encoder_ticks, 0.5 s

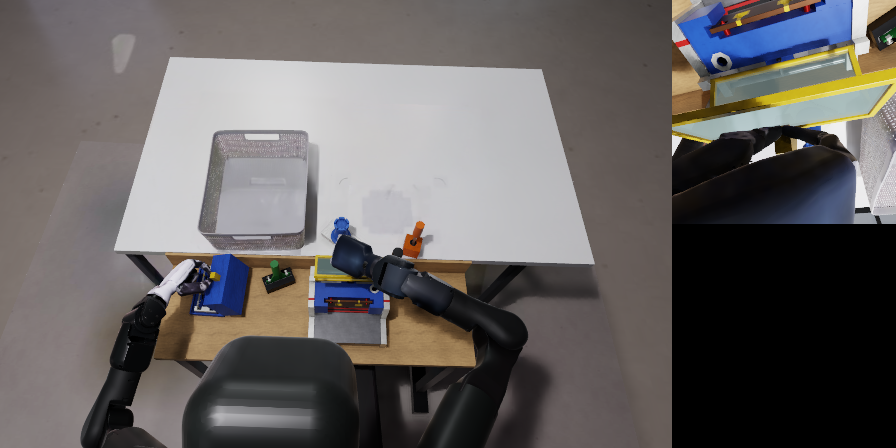R joints -60 -41 56 -13 -48 -12 39, 469 -94 139, 33 -8 -94, 26 97 1, 0, tips -17 104 162, -18 124 174, -22 93 113, -40 97 114, -58 100 109. L joints -15 38 -7 -2 10 20 -26, 455 259 42, 8 -73 -68, 99 12 -1, 0, tips -11 117 153, -11 146 160, 3 107 105, 22 112 108, 41 115 108. Camera 29 -47 1141, 48 -1 -88, 2 -100 2
1363,1586,2681,1902,1501,1917,2492,0,-17,104,162,-18,124,174,-22,93,113,-40,97,114,-58,100,109,1875,2483,1972,2024,2164,2274,1748,0,-11,117,153,-11,146,160,3,107,105,22,112,108,41,115,108

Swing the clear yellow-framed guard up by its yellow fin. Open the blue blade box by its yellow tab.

1303,1608,2730,2080,1586,1875,2420,0,-17,103,162,-18,125,174,-22,93,113,-40,97,114,-58,100,109,1866,2449,1966,1993,2203,2304,1730,0,-11,117,153,-11,145,160,3,107,105,22,112,108,41,115,108
